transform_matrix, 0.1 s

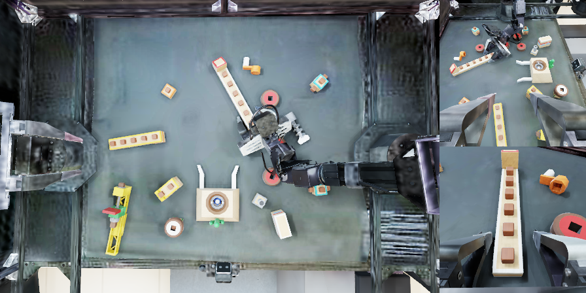R 116 -72 16, 75 41 -51, 48 -87 1, 51. L -1 253 306, -2 -78 -62, -100 2 0, 43. Camera -1 1 700, 4 2 -100, 1 -100 -2
right matrix: 0.446 0.485 0.752 0.116 0.255 -0.875 0.412 -0.072 0.858 0.008 -0.514 0.016; gripper: 0.051
left matrix: -0.015 -1.000 -0.018 -0.001 -0.619 0.023 -0.785 0.253 0.785 -0.001 -0.620 0.306; gripper: 0.043

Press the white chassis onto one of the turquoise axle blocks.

right matrix: 0.446 0.482 0.754 0.119 0.239 -0.876 0.419 -0.067 0.862 -0.007 -0.506 0.015; gripper: 0.050
left matrix: -0.010 -1.000 -0.015 0.000 -0.622 0.018 -0.783 0.251 0.783 0.001 -0.622 0.306; gripper: 0.044
